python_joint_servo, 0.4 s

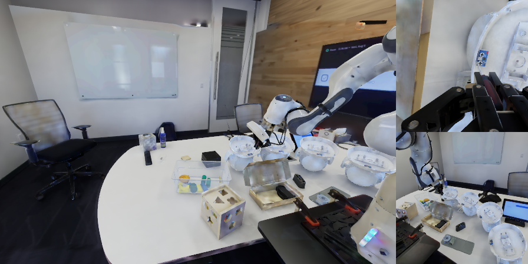R joints -62 39 58 -130 -90 153 146, 584 21 246, 40 -3 -92, 91 17 39, 14. Camera -150 634 655, 89 -29 -35, -29 -96 3
arm.servo_j([-1.079, 0.678, 1.020, -2.275, -1.571, 2.668, 2.551])
arm.gripper.move(0.014)

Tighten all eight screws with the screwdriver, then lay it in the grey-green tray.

arm.servo_j([-1.152, 0.601, 1.098, -2.329, -1.488, 2.693, 2.640])
arm.gripper.move(0.000)
